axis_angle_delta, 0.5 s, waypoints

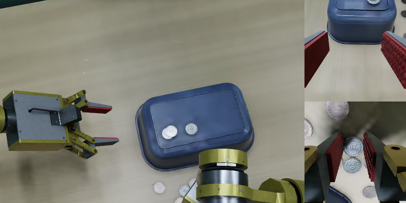R 300 -62 16, 0 0 -100, -65 76 0, 23. L 466 82 103, 0 -75 -66, -100 0 0, 57. Camera 187 62 952, 34 -8 -94, -23 -97 0

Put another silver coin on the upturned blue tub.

right position: 0.1 -0.3 3.6; rotation: 0.65 0.07 -0.76 0.4; gripper: 2.1
left position: -0.2 0.1 -0.4; rotation: 0.35 0.94 -0.05 0.4; gripper: 5.7
